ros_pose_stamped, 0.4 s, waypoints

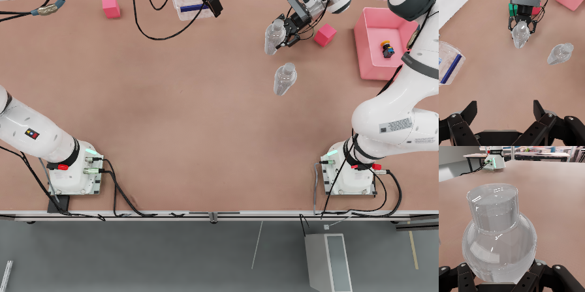R 535 -264 66, -38 76 -53, 90 44 0, 74. L 397 8 382, 21 -28 -94, -80 -60 -1, 89. Camera -296 -15 1035, 33 -1 -94, 0 -100 1
right_pose: {position: {x: 0.5349, y: -0.2643, z: 0.0664}, orientation: {x: -0.460, y: -0.743, z: -0.257, w: 0.412}}
right_gripper: {position: 0.0735}
left_pose: {position: {x: 0.3973, y: 0.0078, z: 0.3822}, orientation: {x: 0.879, y: -0.442, z: 0.159, w: 0.077}}
left_gripper: {position: 0.0887}

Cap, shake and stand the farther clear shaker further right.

right_pose: {position: {x: 0.5391, y: -0.2732, z: 0.0647}, orientation: {x: -0.464, y: -0.741, z: -0.257, w: 0.410}}
right_gripper: {position: 0.0888}
left_pose: {position: {x: 0.3972, y: 0.0078, z: 0.3823}, orientation: {x: 0.879, y: -0.442, z: 0.160, w: 0.077}}
left_gripper: {position: 0.0884}
